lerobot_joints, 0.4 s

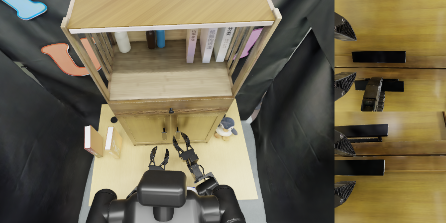R joints 28 -21 20 -118 -6 -11 -5, 401 -82 321, 93 37 0, 37 -93 0, 45. L joints 27 21 -38 -110 -6 -17 29, 332 21 286, 96 -26 -1, -26 -96 0, 57. Camera 24 -26 1427, 44 0 -90, -3 -100 -2
{"right_j1.pos": 27.9, "right_j2.pos": -20.5, "right_j3.pos": 19.6, "right_j4.pos": -117.8, "right_j5.pos": -5.9, "right_j6.pos": -10.7, "right_j7.pos": -5.0, "right_grip.pos": 43, "left_j1.pos": 27.1, "left_j2.pos": 21.4, "left_j3.pos": -38.5, "left_j4.pos": -110.4, "left_j5.pos": -5.7, "left_j6.pos": -16.6, "left_j7.pos": 29.2, "left_grip.pos": 54}

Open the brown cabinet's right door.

{"right_j1.pos": 27.9, "right_j2.pos": -20.4, "right_j3.pos": 19.7, "right_j4.pos": -117.8, "right_j5.pos": -5.9, "right_j6.pos": -10.7, "right_j7.pos": -5.0, "right_grip.pos": 24, "left_j1.pos": 27.0, "left_j2.pos": 21.5, "left_j3.pos": -38.5, "left_j4.pos": -110.4, "left_j5.pos": -5.7, "left_j6.pos": -16.6, "left_j7.pos": 29.3, "left_grip.pos": 53}
